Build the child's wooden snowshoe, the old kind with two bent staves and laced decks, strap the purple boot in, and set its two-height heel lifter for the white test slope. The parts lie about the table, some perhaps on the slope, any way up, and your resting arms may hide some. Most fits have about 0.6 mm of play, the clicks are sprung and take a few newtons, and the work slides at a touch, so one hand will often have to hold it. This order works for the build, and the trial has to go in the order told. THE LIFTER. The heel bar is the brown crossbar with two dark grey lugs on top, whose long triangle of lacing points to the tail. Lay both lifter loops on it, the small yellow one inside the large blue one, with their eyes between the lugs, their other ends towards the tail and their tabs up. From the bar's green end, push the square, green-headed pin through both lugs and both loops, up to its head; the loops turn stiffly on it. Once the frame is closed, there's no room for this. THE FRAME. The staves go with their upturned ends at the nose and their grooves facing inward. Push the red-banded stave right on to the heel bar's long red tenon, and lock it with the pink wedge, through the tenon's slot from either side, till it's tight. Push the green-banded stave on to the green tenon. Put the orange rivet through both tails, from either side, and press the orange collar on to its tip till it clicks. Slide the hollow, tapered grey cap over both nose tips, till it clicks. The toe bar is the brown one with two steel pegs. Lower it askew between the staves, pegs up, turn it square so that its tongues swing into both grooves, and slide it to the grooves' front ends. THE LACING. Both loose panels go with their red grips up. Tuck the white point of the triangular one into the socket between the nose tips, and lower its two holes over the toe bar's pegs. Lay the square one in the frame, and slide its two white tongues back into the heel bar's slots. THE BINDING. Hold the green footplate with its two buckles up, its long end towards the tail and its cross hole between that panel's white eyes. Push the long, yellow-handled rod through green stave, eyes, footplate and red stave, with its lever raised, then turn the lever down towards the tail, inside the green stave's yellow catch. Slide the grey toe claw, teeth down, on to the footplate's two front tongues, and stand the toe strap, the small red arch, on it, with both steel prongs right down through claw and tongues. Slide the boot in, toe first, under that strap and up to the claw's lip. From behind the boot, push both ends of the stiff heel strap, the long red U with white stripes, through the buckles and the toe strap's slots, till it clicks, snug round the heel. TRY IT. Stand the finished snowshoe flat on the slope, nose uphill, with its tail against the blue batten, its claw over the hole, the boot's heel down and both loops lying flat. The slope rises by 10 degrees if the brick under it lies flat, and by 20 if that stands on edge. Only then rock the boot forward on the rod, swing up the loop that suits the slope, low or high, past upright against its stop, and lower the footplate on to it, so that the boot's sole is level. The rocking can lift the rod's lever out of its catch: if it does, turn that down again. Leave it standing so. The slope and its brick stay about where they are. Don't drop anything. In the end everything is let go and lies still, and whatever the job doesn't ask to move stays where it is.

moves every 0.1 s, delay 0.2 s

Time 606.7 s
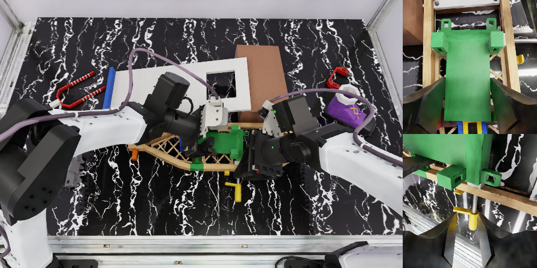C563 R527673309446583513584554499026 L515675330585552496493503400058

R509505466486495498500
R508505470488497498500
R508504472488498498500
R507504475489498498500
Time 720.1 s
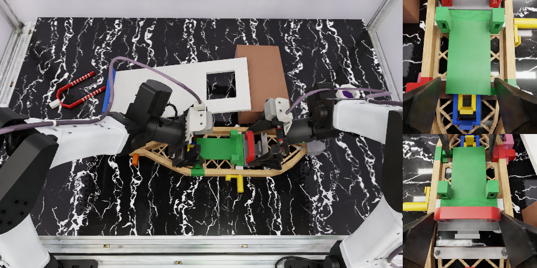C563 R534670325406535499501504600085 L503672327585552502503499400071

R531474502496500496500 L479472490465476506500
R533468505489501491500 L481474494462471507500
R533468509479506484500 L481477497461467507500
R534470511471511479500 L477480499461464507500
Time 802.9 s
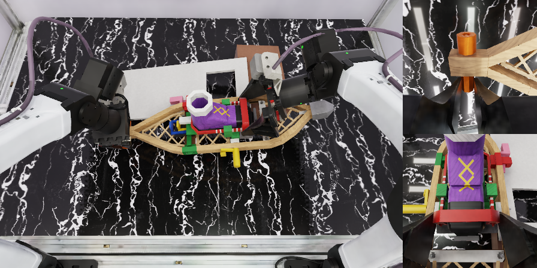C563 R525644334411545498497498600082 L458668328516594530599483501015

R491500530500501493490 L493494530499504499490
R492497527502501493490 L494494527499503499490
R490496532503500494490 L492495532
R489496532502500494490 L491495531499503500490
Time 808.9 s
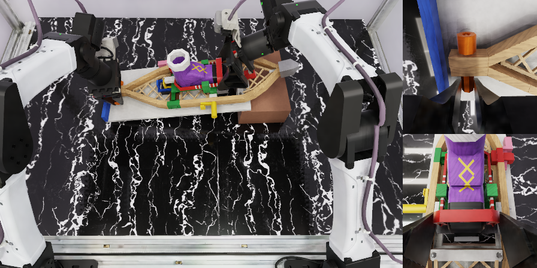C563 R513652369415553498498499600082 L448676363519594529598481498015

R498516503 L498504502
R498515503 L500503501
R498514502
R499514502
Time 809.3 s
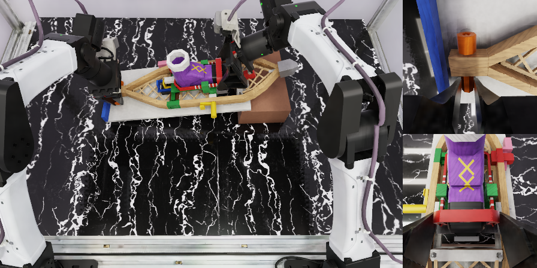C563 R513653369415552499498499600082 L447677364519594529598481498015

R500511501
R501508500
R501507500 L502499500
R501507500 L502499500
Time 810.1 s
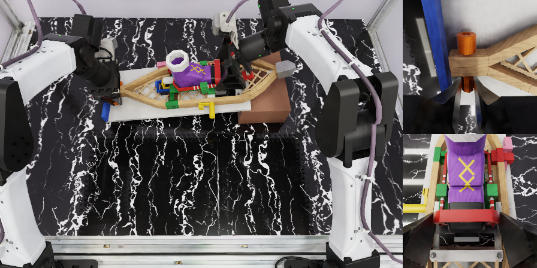C563 R512654369415552498498499600082 L446678364519594529598481498015

R501505499 L502499499
R502505499 L502498500
R502505499 L502498500
R501505499 L502498500
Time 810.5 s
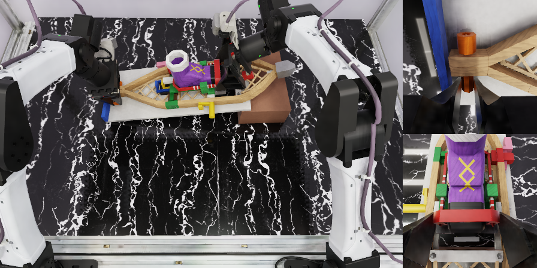C563 R512654370414552498498499600082 L446678364519594529598481498015

R501505499 L502499499
R501505499 L502499500
R502505499 L502499500
R500502499 L501498500
R499499499500500500490 L500499500501501499490
R498499499 L499499501
R497500499 L498499500
R497500499
R496500499 L498500500
R497500499
R497500499
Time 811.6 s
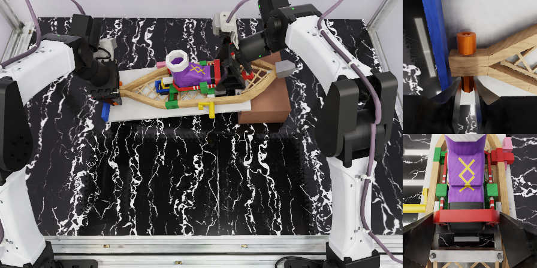C563 R512654370414551498498499600082 L446678364520594529598480498015

R497500499
R497500499
R497500499
R497500499
R497500499 L498499501
R497500499
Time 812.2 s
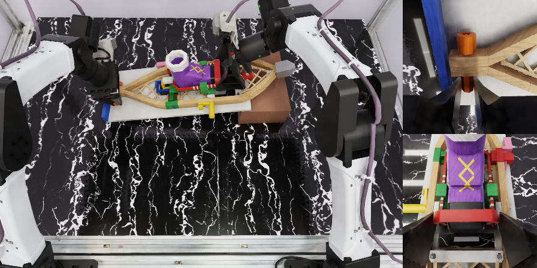C563 R512655370414551498498500600082 L446678364521593529598479497015

R497500499
R498498499 L500498501501501500490
R499497499500500500490 L501497501501502499490
R498496499 L499496501
R497495499 L498496500
R496495499 L498496500
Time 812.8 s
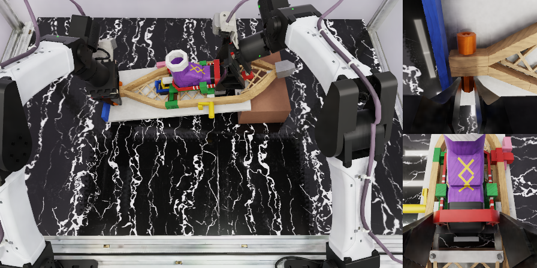C563 R512655370414551499498500600082 L446678364521593530598479496015

R496495498 L498496500
R496497498 L498497500
R497498498 L499498500
R498499499
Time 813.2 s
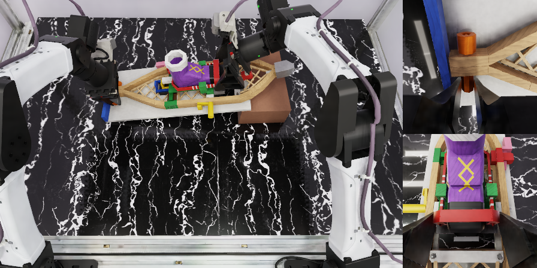C563 R511655370414551499498500600082 L445678364522593530598479495015

R499499499 L500499500
R499499498
R499499498
R499499498
R499499498
R499499498
R499499498
R499499498
R499499498
R500498498 L501498500
R501497498 L503498501501502499490
R501496497500501500490 L503498501
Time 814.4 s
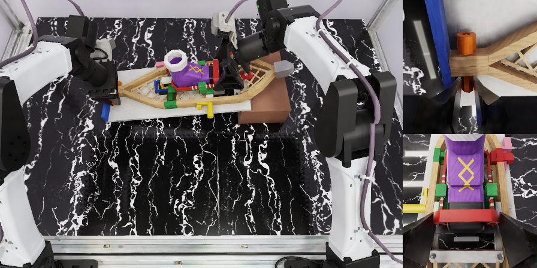C563 R511655370414551499498500600082 L445678364522593530597478495015

R501495496 L503498501
R501496497 L503498501
R502497497 L503498501
R502498497 L503498501
R502499497 L503498501
R501499497 L502498501
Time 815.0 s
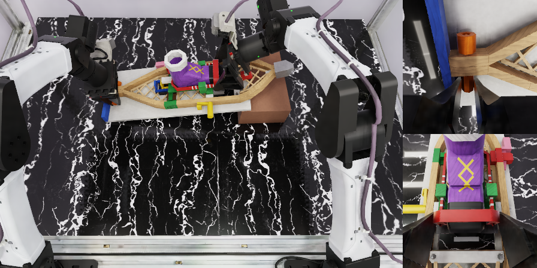C563 R511655370414551499499500600082 L445678364522593530597478495015

R501499497 L502498501
R502499497 L502498501
R502499497 L502498501
R501499497 L502498501
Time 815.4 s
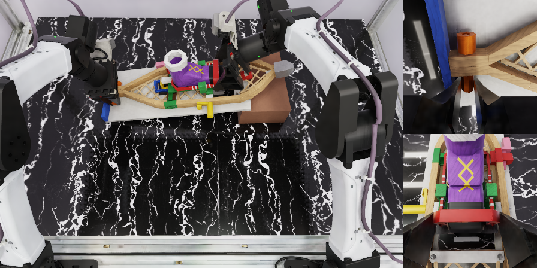C563 R511655370414551499499500600082 L445678364523593530597478495015

R502499497 L502499501
R501499497 L502498501
R501499497 L502498501
R501499497 L502498501
R501499497 L502499501
R501499497 L502499501
R501499497 L502499501
R501499497 L502499501
R501499497 L502499501
R501499497 L502499501
R501499497 L502499501
R501499497 L501499501
R501499497 L501499501
R501499497 L501499501
R501499497 L501499501
R501499497 L501499501
R501499497 L501499501
R501499497
R501499497 L501499501
R501497497 L501499501501501499490
R502496496500501500490 L501499501501503499490
R502494496 L501499501501503499490
R502493495500502500490 L500499501501503499490
R501493495
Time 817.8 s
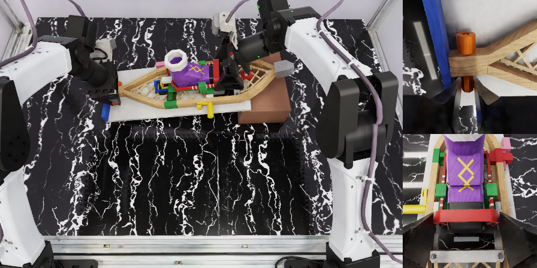C563 R511655370414550500500500600082 L445678364523593530597478492015

R501493495
R501495495
R501496496
R501497496
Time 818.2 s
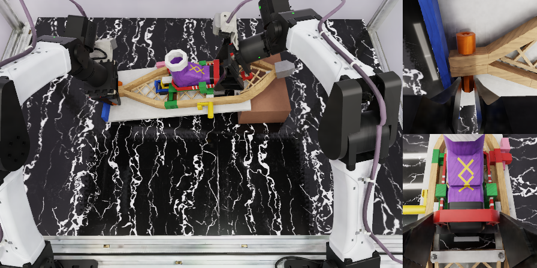C563 R512655370413550501501499600082 L446678364525592530597477491015

R501497496
R501496496
R501496496
R501496496
R501497496
R501497496
R501496496
R501496496 L499500501499498502490
R501496496 L499500500499497502490
R501496496 L498500500498496503490
R501496496 L498501500498494504490
R501496496 L497501500497493505490
R501495496 L497501499496492506490
R500495496 L496501499496491507490
R500495496 L496502499495490508490
R500495496 L496503497495490507490
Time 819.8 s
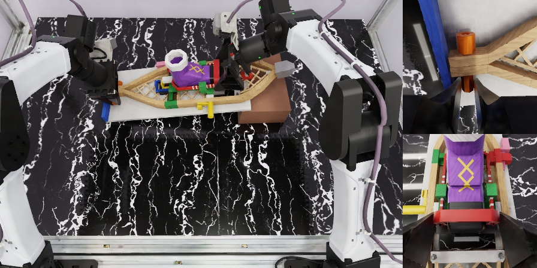C563 R512654370413550501501499600082 L445678364524592530597477490015

R501495496 L496504496494491506490
R501495495 L496505495494491506490
R501495495 L496505495494492506490
R501496495 L496505495494492506490
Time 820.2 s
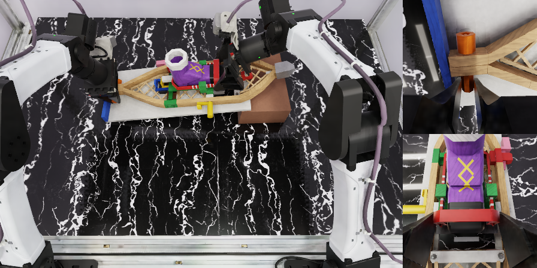C563 R512654370413550501501499600082 L445677365523592531597479492015

R501496495 L496506495494493505490
R501496495 L496508495495494504490
R501496495 L496509495496496503490
R501496495 L496508495497497502490
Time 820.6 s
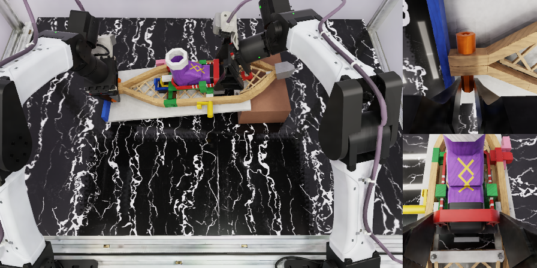C563 R512654370413550502501499600082 L445676365519593530598481496015

R501496495 L496505495497498501490
R501496496 L496504496
R501496496 L496504497
R502495497 L496503498
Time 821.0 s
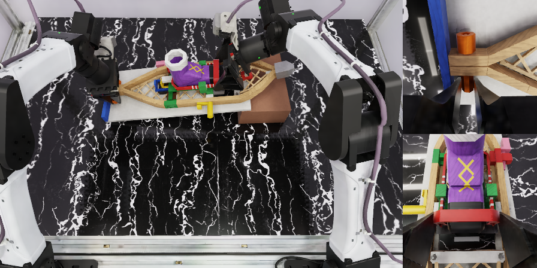C563 R511655370413550501501499600082 L446678364517594528598483499015

R502495497 L497502498
R502495498 L497502499
R502496498 L497502499
R502496499 L497502499
R502496499 L497502499
R502496500 L497502499
R501496501 L497502499
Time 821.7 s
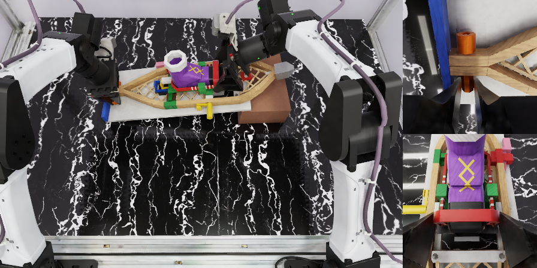C563 R511654369414550501501500600082 L445678364517594528598483500015

R502496501 L497502499
R502496501 L497501499
R501497501 L497501499
R501497502 L498501499
R502497502 L498501499
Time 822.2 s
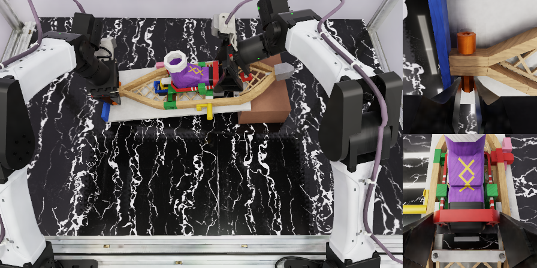C563 R511654368414551500501500600082 L445678364517595528598483500015

R501497502 L498501499
R501497502 L498501499
R501497502
R501497502
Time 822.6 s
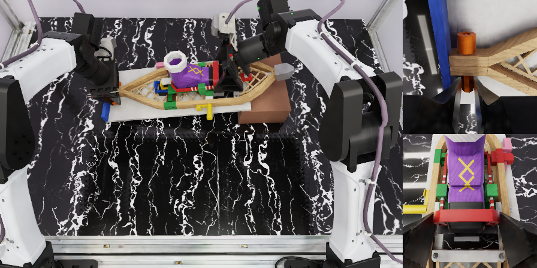C563 R511654368414551500501500600082 L445678364517595528598483500015

R501498502
R501497502
R501498503
R501498504501499500490
R501498505
R501497505
R500498506
R499498507 L498501501
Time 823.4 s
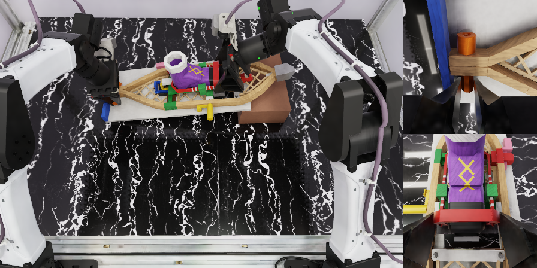C563 R512654368414552500500501600082 L446678363518595527598482499015

R499499507 L498501501
R499499507 L497501501
R499499507 L497501501
R498501506 L497501501
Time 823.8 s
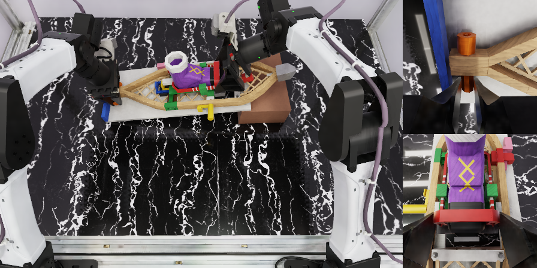C563 R512653368415552500501502600082 L446678363519594527598481499015

R498500506 L498501501
R498500504
R498499504
R498499503
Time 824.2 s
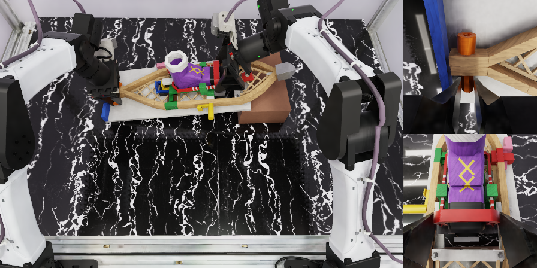C563 R512654368415553499500501600082 L446678363518595527598481499015

R497499503
R497499504
R497499504
R497499504
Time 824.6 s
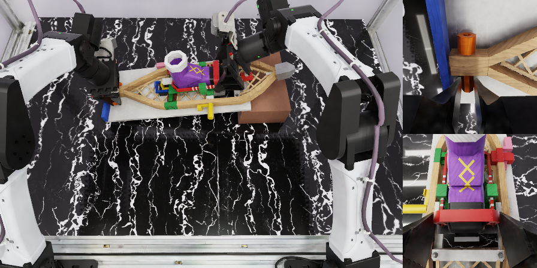C563 R511654369415552499500501600082 L446678364517595528598482499015

R497499504
R497499504
R498498503 L502500499
R499498502 L502500499
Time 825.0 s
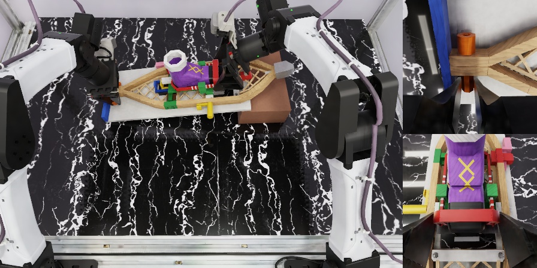C563 R511654370414551499500500600082 L445678364517595528599483499015

R499498502
R499498502
R499498502
R499498501
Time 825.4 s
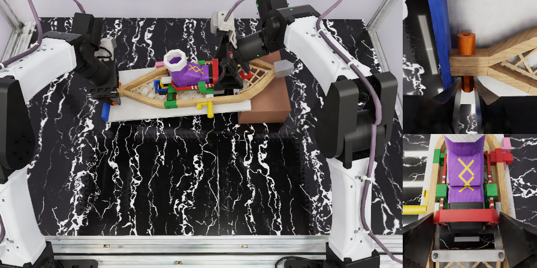C563 R511654370414551499500500600082 L445678364517595528599483499015

R499498501
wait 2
R499499500
hold
R499499499
R499499498
R499499498
